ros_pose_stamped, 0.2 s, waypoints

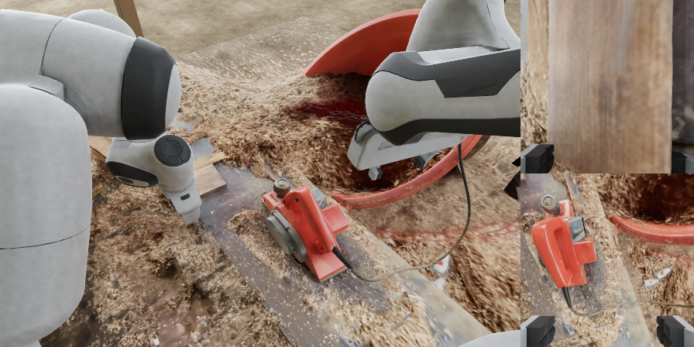R 345 -221 306, 0 0 -100, 27 -96 0, 76. L 541 254 35, 38 21 -90, -79 -44 -43, 78. Camera -60 25 725, 69 0 -72, -4 -100 -3
right_pose: {position: {x: 0.3452, y: -0.2206, z: 0.3061}, orientation: {x: -0.991, y: -0.134, z: -0.001, w: 0.000}}
right_gripper: {position: 0.0762}
left_pose: {position: {x: 0.5413, y: 0.2545, z: 0.0349}, orientation: {x: -0.841, y: 0.494, z: -0.111, w: 0.192}}
left_gripper: {position: 0.0780}

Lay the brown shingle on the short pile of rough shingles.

right_pose: {position: {x: 0.3451, y: -0.2206, z: 0.3062}, orientation: {x: -0.991, y: -0.134, z: -0.001, w: 0.000}}
right_gripper: {position: 0.0779}
left_pose: {position: {x: 0.5475, y: 0.2566, z: 0.0468}, orientation: {x: -0.841, y: 0.493, z: -0.113, w: 0.192}}
